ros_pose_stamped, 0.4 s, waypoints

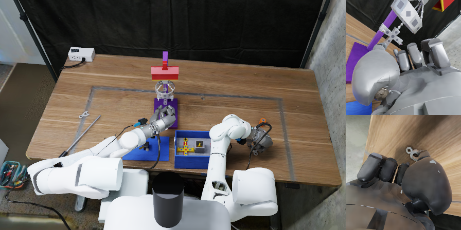R 432 -350 32, 10 0 -99, -9 100 -1, 38, tips 9 -136 240, 13 -187 243, 17 -136 140, 37 -141 133, 51 -143 120. L 536 92 155, 100 9 0, 9 -100 -1, 26, tips -36 145 237, -34 178 238, -8 145 143, 13 145 141, 30 153 122. Camera -339 -14 1292, 59 5 -81, 9 -100 1
right_pose: {position: {x: 0.4320, y: -0.3496, z: 0.0322}, orientation: {x: -0.044, y: 0.998, z: -0.001, w: 0.052}}
right_gripper: {position: 0.0380}
right_thumb: {thumb_x: 0.0086, thumb_y: -0.1358, thumb_z: 0.2397}
right_index: {index_x: 0.0131, index_y: -0.1867, index_z: 0.2432}
right_middle: {middle_x: 0.0169, middle_y: -0.1360, middle_z: 0.1397}
right_ring: {ring_x: 0.0366, ring_y: -0.1405, ring_z: 0.1326}
right_little: {little_x: 0.0510, little_y: -0.1430, little_z: 0.1198}
left_pose: {position: {x: 0.5357, y: 0.0925, z: 0.1548}, orientation: {x: -0.706, y: -0.029, z: -0.707, w: 0.035}}
left_gripper: {position: 0.0258}
left_thumb: {thumb_x: -0.0363, thumb_y: 0.1453, thumb_z: 0.2369}
left_index: {index_x: -0.0342, index_y: 0.1785, index_z: 0.2377}
left_middle: {middle_x: -0.0079, middle_y: 0.1447, middle_z: 0.1427}
left_ring: {ring_x: 0.0125, ring_y: 0.1447, ring_z: 0.1407}
left_little: {little_x: 0.0297, little_y: 0.1527, little_z: 0.1221}

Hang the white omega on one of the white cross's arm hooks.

right_pose: {position: {x: 0.4313, y: -0.3493, z: 0.0098}, orientation: {x: -0.044, y: 0.998, z: -0.001, w: 0.050}}
right_gripper: {position: 0.0400}
right_thumb: {thumb_x: 0.0086, thumb_y: -0.1360, thumb_z: 0.2397}
right_index: {index_x: 0.0131, index_y: -0.1864, index_z: 0.2431}
right_middle: {middle_x: 0.0168, middle_y: -0.1360, middle_z: 0.1396}
left_pose: {position: {x: 0.5357, y: 0.0926, z: 0.1548}, orientation: {x: -0.705, y: -0.029, z: -0.707, w: 0.034}}
left_gripper: {position: 0.0281}
left_thumb: {thumb_x: -0.0359, thumb_y: 0.1462, thumb_z: 0.2366}
left_index: {index_x: -0.0342, index_y: 0.1783, index_z: 0.2377}
left_ring: {ring_x: 0.0126, ring_y: 0.1447, ring_z: 0.1408}
